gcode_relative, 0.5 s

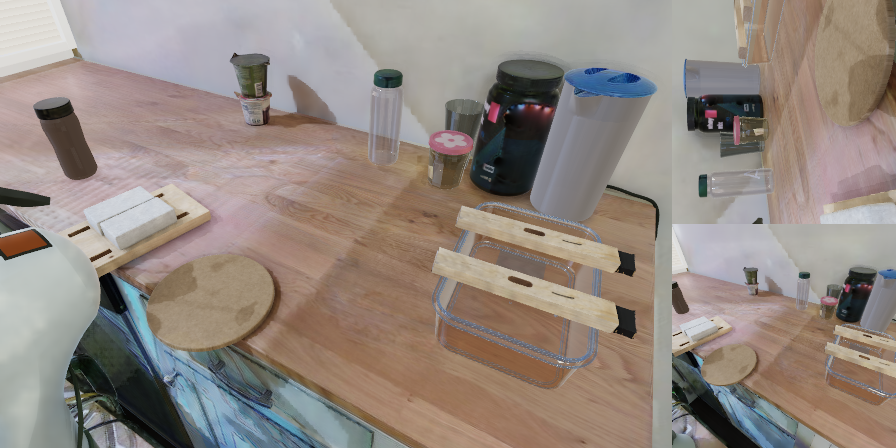R 191 252 104, 80 -54 -26, -20 16 -97, 79. Camera 1 -349 468, 68 40 -62, 49 -87 -1

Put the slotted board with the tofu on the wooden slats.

G91 G1 X-22.3 Y38.8 Z7.8 A-8.3 B-10.4 C19.7 S79.8
